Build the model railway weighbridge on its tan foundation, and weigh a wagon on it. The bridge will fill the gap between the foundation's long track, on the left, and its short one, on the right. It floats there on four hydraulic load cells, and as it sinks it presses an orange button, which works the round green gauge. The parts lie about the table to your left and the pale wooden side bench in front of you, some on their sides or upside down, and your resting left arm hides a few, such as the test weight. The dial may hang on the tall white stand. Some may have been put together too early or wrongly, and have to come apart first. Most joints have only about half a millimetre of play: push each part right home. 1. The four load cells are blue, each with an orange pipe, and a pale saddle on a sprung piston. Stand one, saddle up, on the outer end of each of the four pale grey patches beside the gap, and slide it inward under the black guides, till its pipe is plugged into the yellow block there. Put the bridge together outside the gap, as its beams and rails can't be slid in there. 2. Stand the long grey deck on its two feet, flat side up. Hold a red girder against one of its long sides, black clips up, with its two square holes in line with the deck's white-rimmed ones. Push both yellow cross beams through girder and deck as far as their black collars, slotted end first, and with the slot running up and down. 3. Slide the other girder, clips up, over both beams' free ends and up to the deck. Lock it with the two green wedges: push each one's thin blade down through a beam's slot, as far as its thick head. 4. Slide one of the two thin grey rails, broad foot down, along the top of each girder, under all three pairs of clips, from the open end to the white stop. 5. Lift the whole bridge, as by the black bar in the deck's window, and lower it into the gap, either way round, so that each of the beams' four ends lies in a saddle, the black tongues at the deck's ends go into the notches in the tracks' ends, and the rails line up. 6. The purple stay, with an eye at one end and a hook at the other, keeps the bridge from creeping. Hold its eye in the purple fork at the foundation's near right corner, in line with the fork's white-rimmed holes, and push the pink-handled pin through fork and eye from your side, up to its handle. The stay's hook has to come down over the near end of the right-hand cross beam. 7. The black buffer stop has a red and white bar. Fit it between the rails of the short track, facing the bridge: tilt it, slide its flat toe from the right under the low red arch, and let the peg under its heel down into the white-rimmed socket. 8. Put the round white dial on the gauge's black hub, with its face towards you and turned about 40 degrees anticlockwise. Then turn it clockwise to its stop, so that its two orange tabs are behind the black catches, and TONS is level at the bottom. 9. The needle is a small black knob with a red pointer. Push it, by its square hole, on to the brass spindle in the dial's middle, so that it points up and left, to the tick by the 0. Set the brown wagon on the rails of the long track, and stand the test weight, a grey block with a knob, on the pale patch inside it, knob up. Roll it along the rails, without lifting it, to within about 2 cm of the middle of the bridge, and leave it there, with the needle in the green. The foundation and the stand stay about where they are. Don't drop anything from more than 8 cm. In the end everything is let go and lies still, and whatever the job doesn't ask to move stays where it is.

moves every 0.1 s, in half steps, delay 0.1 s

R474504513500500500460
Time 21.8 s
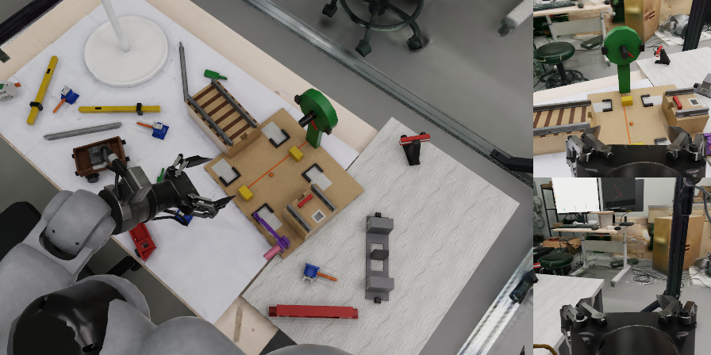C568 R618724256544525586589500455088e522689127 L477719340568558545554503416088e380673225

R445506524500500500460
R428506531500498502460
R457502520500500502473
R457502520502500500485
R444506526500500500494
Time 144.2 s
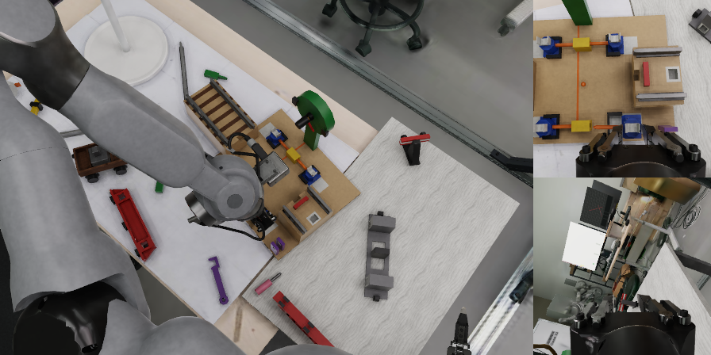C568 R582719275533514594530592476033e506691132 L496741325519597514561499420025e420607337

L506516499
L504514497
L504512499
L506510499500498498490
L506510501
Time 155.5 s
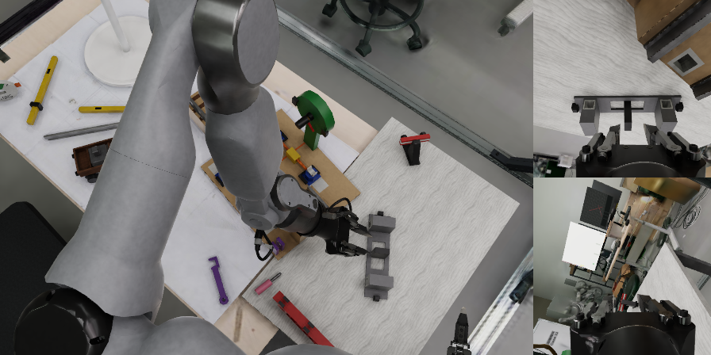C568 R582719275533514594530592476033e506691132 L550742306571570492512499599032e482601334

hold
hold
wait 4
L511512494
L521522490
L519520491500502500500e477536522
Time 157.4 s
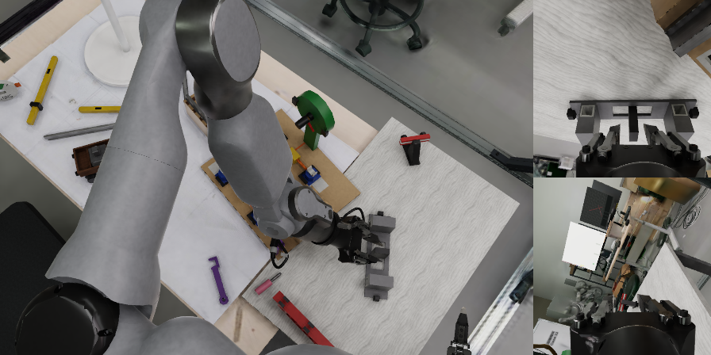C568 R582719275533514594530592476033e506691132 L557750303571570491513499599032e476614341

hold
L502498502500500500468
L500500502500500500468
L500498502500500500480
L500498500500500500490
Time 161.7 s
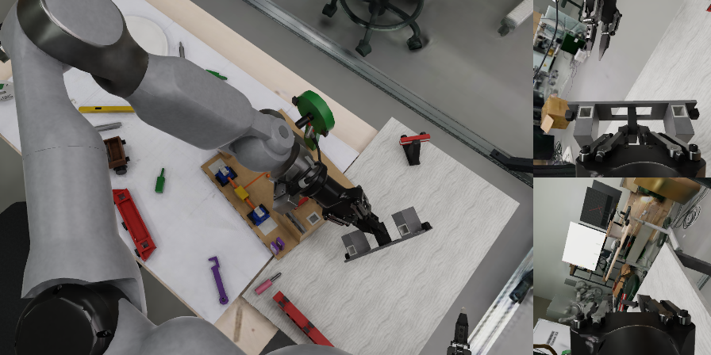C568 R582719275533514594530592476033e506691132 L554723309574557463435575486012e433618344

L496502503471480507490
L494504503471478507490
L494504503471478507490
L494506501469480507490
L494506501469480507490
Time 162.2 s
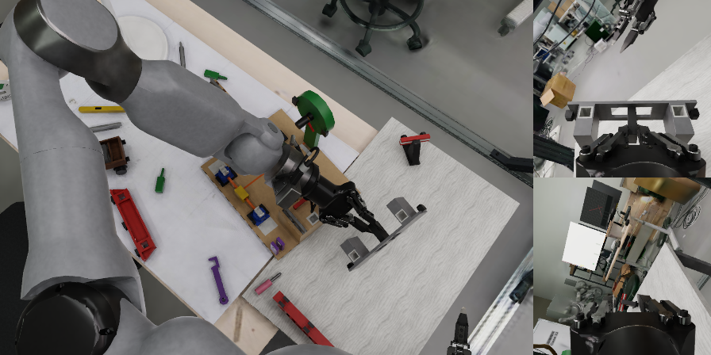C568 R582719275533514594530592476033e506691132 L554724310577551463437562453012e431621344

L495506505471480507490
L494508503470480505490
L494510503470480505490
L492514501469480507490
L494512501469480507490
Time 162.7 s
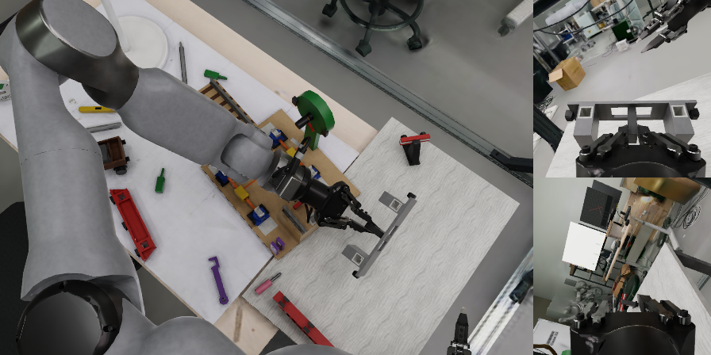C568 R582719275533514594530592476033e506691132 L553726312582546465445541427012e429625344

L494514501473480507490
L494514501477484506490
L496512499480488503490
L496510501482488503490
L496510501480488503490e485522496
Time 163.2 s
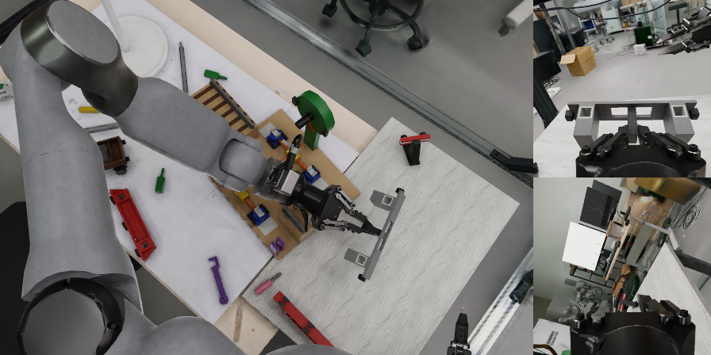C568 R582719275533514594530592476033e506691132 L552730313585543468456520412012e428629344

L496510501480488503490e485522496
L496508503489490504490
L498504498
hold
hold
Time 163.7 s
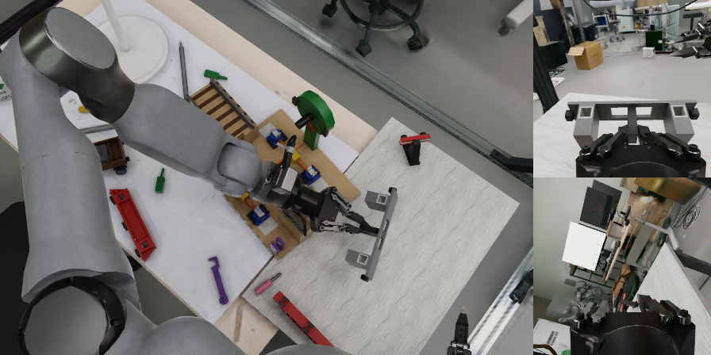C568 R582719275533514594530592476033e507692133 L551732314586542470463510408012e426632343

hold
R484504523502492500500e515512508
R442514577504470501500e555540525
R396526625505448503500e599566548
R377534633500438500500e624568562
R386538607497444496500e618552561
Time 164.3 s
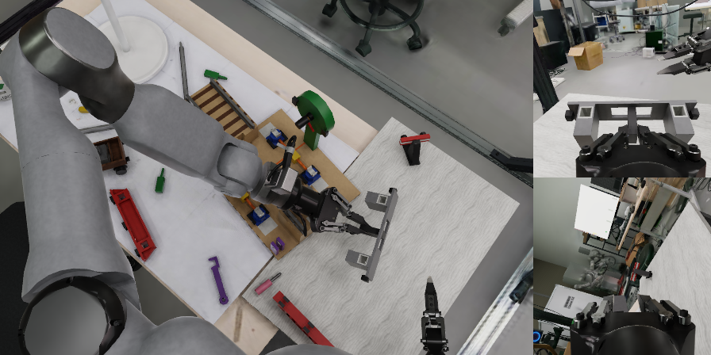C568 R566723292506512599534593486033e518699138 L551731313586542470463510408012e426632343

R430528563497462496500e583530545
R471516523498484498500e536512520
R497506505
hold
hold
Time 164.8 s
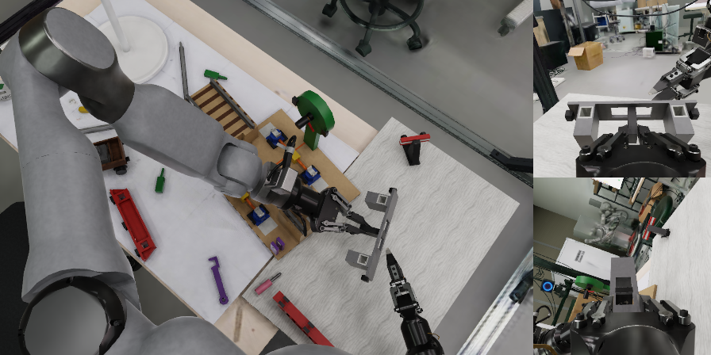C568 R553727303484514598538592493033e533706146 L551731313586542470463510408012e426632343

hold
hold
R499500504500500500535
R497500509500500500535
R498500511500500500524e540492495
R496500511500500500506e551488491
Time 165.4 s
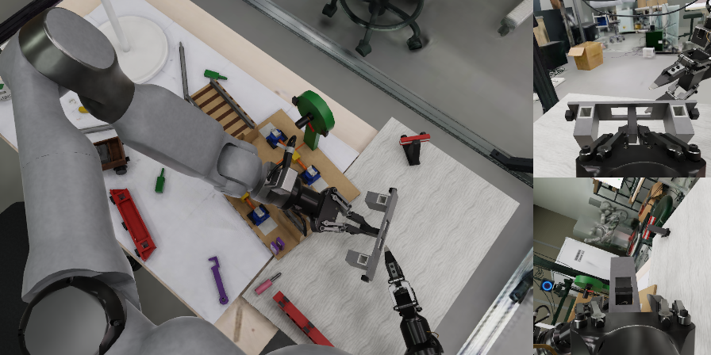C568 R553727304485513598538592493065e534706147 L551731313586542470463510408012e426632343

R494504515
R492502522
R494502525
R494502523e531502513
R497502519e538496508
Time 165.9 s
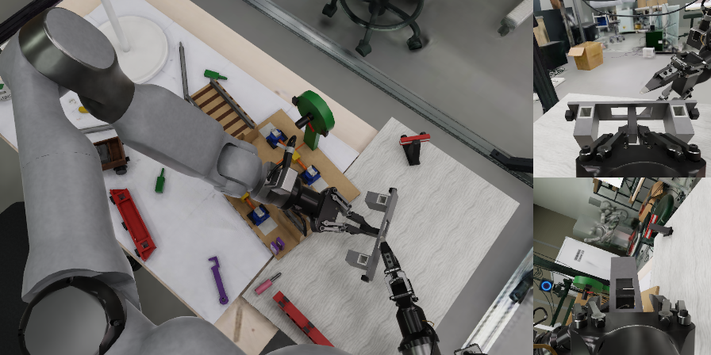C568 R552728309484514598538592493068e540706148 L551731313586542470463510408012e426632343

R497504509
R497502509
R498502513
R497500517e518502511
R496502515e522500510
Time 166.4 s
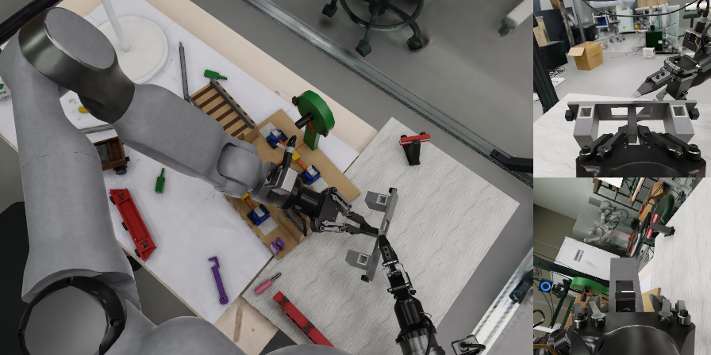C568 R551728312484514598538592493068e545706150 L551731313586542470463510408012e426632343

R497504509
R499502504
hold
R500500502500500500460
R500500500500500500460
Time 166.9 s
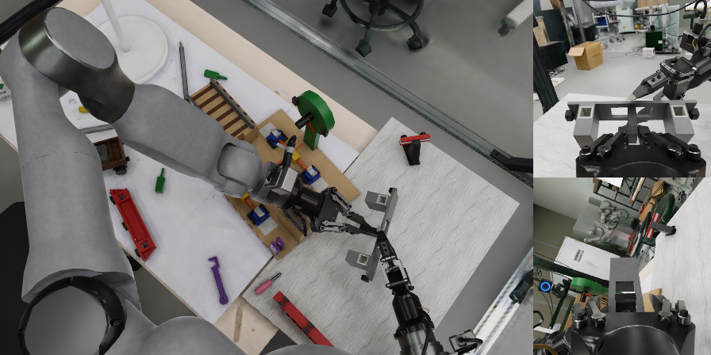C568 R551728313484514598539592493062e547706151 L551731313586542470463510408012e426632343

R500500500500500500460
R500500500498500500460
R500500500498500500460
R500500500500500500460
hold
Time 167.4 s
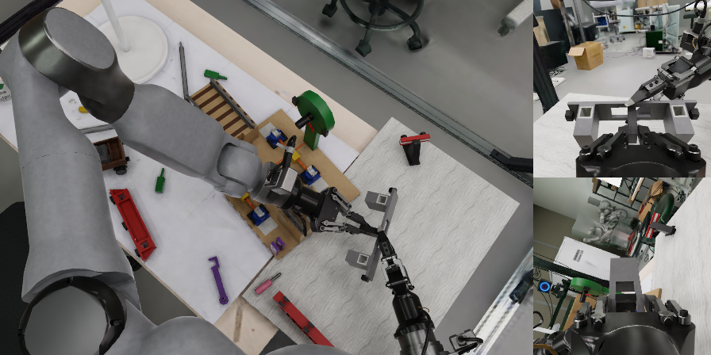C568 R551728314484514598538592493047e547706152 L551731313586542470463510408012e426632343

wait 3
L500500500500500500516
L500500500500500500516
L500500500500500500513
hold
hold
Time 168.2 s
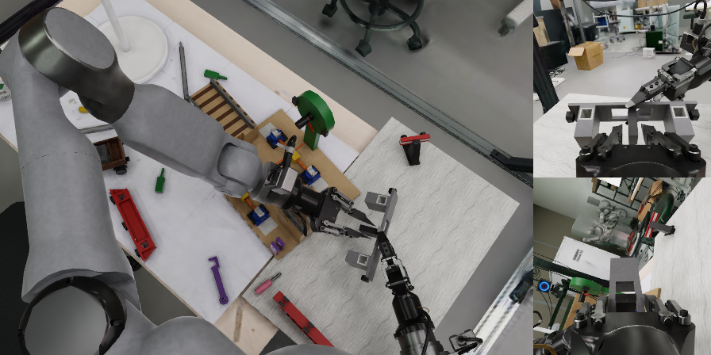C568 R551729313484514598539592493047e547706152 L551731313586542470463510408026e425631343

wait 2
L479492508
L458482515
L443476522
L441472522
L440470527
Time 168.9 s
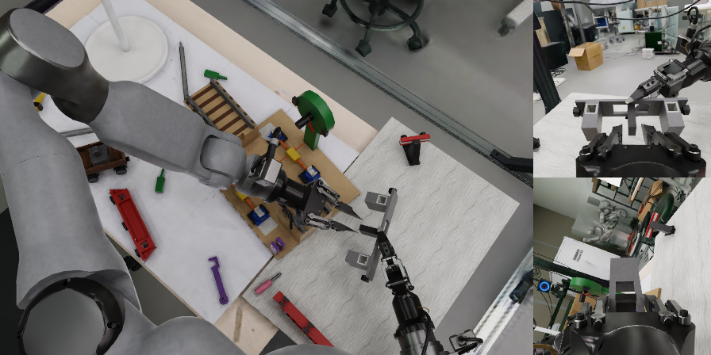C568 R551729313484514598539592493047e547706152 L543727316586541469462510408026e416629340

L440470528
L451478525
L453478524
L449476525
L454478526
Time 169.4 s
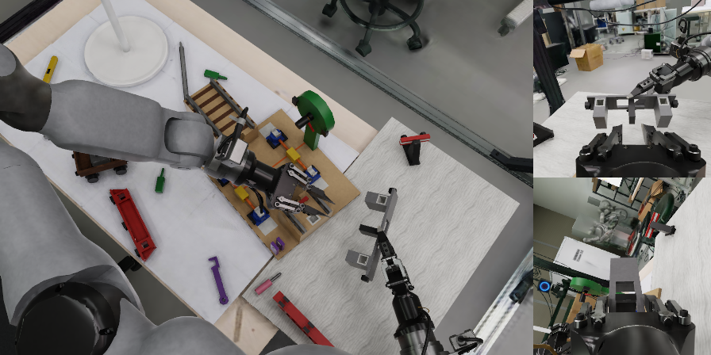C568 R551729313484514598539592493047e547706152 L529720322586541469462510408026e399627330

L474488517
L478492514
L474492513
L476492516
L482492511
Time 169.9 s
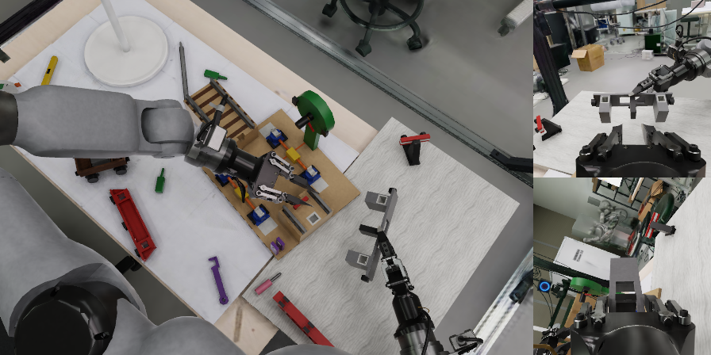C568 R551729313484514598538592493047e547706152 L521716326586541469462510408026e389628322

L484494511
L488494510
L490496510
L489496508
L489496508
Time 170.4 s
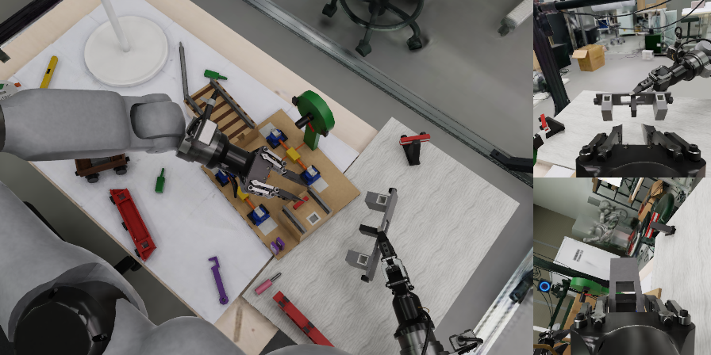C568 R551729313484514598538592493047e547706152 L518714327586541469463510408026e385630318

L489496508
L493498505
L497500505
hold
hold
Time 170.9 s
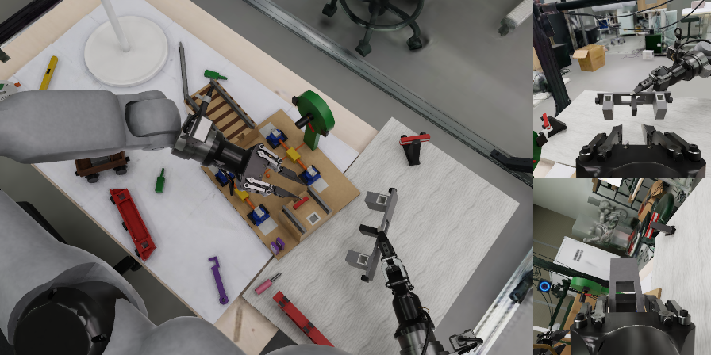C568 R551729313484514598538592493047e547706152 L516714328586541470463510408026e383631316

L498502502
L498502502
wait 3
R500498500502500498490e500500500
R500492500503498491490e500500500
R500488498503496483490e500500500
R502480498508494474490e502500500
R500478498511492468490e502500500
R499478496510490462490e504500499
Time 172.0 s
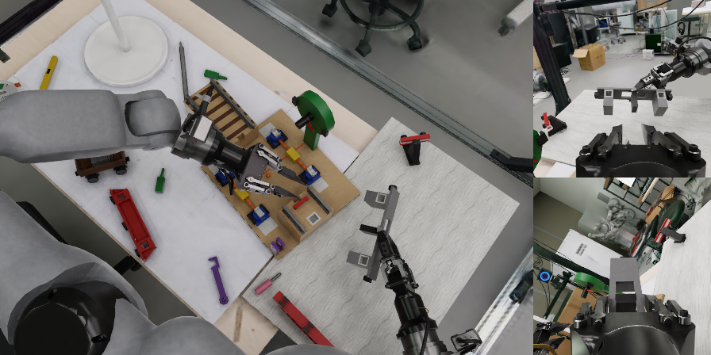C568 R551726313483512598552585499047e547706151 L516714328586541470463510408026e383631316

R497478494509488458490e504498499
R494480491508486454490e506498499
R494486489508484452490e506498499
R494492487506482450490e506498501
R496502487504482451490e506498501
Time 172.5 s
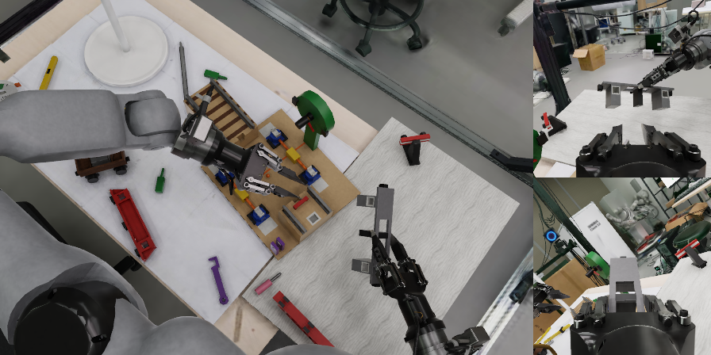C568 R549723311475514596581557513047e548706151 L516714328586541470463510408026e383631316

R499508484502484451490e506498499
R503516481500484453490e504498499
R505520481497484458490e504498499
R509524482496488462490e504498499
R511522484496490466490e504498499
